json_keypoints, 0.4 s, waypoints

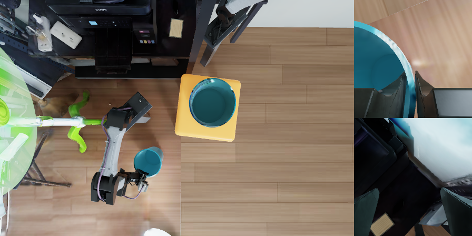R 271 -253 853, 83 1 -56, 1 -100 1, 87. L -304 541 216, -70 -41 -59, -44 89 -9, 12. Camera -178 173 1404, 1 -2 -100, -69 -72 1
{"right": {"points": [171.8, -253.4, 920.5, 270.5, -199.1, 852.8, 272.0, -306.1, 853.7]}, "left": {"points": [-220.4, 590.2, 285.9, -311.5, 555.7, 214.1, -297.3, 527.1, 217.0]}}

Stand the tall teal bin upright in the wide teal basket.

{"right": {"points": [171.8, -253.4, 920.8, 270.6, -199.1, 853.3, 272.1, -306.0, 854.1]}, "left": {"points": [-208.2, 602.9, 333.9, -296.3, 562.9, 262.2, -287.5, 545.0, 264.1]}}
